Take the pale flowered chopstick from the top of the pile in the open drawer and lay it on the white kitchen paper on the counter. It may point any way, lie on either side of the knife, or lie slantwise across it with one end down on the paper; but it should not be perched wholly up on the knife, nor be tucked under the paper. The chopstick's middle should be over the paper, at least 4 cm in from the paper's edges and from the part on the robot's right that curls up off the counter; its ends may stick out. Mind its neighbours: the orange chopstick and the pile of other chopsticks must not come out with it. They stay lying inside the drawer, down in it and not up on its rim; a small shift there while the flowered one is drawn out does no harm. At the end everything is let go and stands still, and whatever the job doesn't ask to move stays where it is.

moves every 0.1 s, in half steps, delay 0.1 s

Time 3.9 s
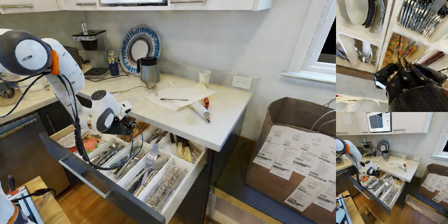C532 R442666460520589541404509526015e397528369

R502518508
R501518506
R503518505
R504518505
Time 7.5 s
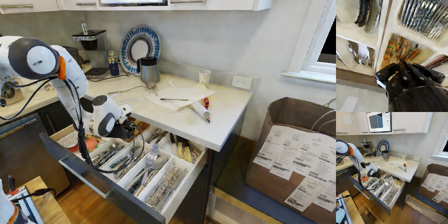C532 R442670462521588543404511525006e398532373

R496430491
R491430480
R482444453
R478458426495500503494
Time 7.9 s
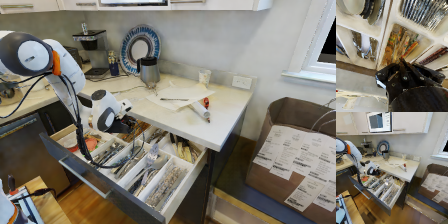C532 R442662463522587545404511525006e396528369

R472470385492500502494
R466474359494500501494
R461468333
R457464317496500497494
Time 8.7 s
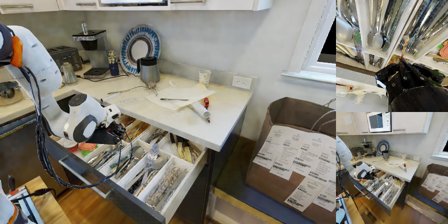C532 R436651431523588542404512526006e388512346

R501318493505518511494
R521332525505522511494
R548382564504528514494
R570426597505532515494
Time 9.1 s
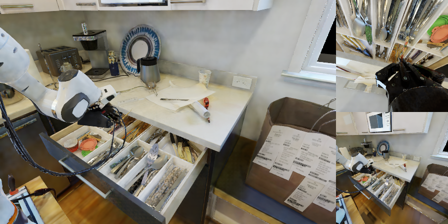C532 R438625434523587544406508534006e381506329

R587472623506534517494
R599506639504536518494
R604526650504536518494
R609532656504536518494
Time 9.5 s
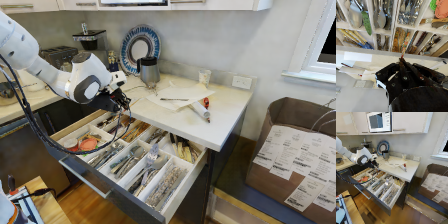C532 R449619452524586545412499548006e384509338

R611530660504536518494
R613524659506536517494
R613520659506536517494
R614518656506536517494
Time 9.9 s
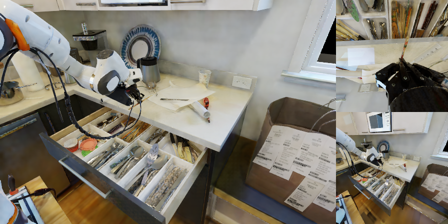C532 R462622474524586544421490561006e393518357

R612516648505534515494
R610516643506532513494
R602516631506530513494
R593516622505528511494
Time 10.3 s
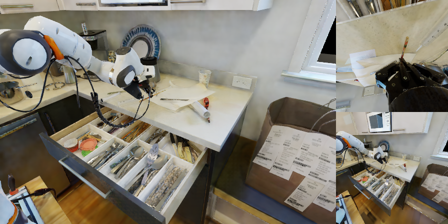C532 R475624494524586544432482571006e400532371

R582526603502524510494
R571534590501520506494
R557544568500514504494
R546548551499510503494
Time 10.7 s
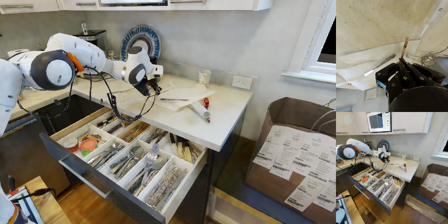C532 R484628507524586544439478576006e406547381

R535540532498508501494
R527528520498506501494
R520512510498506501494
R517502503498506501494
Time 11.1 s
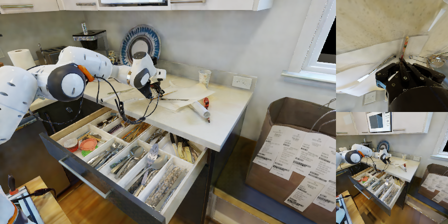C532 R487635511525586544439478576006e408556385

R513496498498506501494
R512496497496506502494
R511496495496506502494
R510498493496506502494
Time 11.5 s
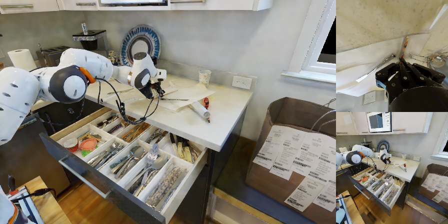C532 R487634512525586545440478577006e409558385

R510498493496506502494
R508500494
R505500497
hold
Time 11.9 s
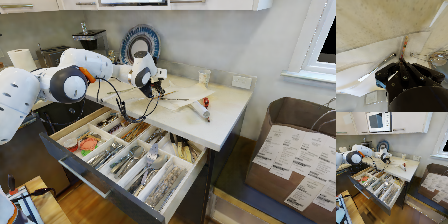C532 R488634511525587543442478578006e409558385

hold
hold
hold
hold
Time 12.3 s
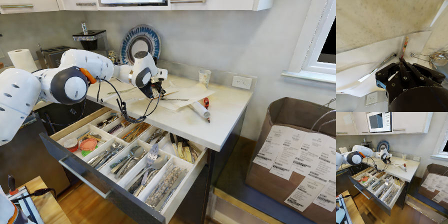C532 R488634511525587543442478578006e409559385

hold
R499500498499498498514
R499500498499500498511
R499500498500500500510
hold
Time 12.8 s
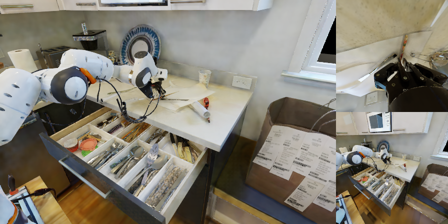C532 R488634511525587543442479578017e409559385

hold
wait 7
R499486498
R499472498
R496442495
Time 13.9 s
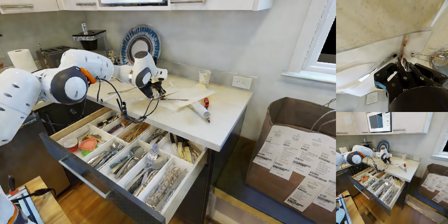C532 R488634511525587543442478578016e409558385

R494416492
R479398466498500501533
R466392438498500501533
R454400418496500502540
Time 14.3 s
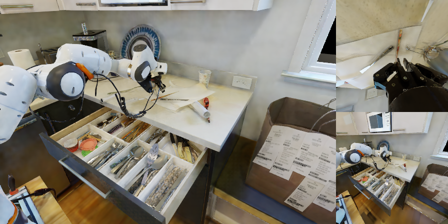C532 R488621511526586545442477578029e407551382

R446410404495498503540
R448430409494498501540
R453446418496498500540
R465470441497498499531
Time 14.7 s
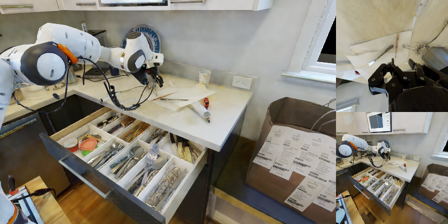C532 R482608501525587543442477578066e403537375

R477488460499498498522
R489498477499498498513
R496502486
R498498492
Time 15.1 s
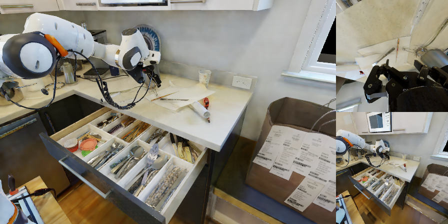C532 R480607496524587542443478579088e400531371

R500494496
R500492496
R498494496
R499496498
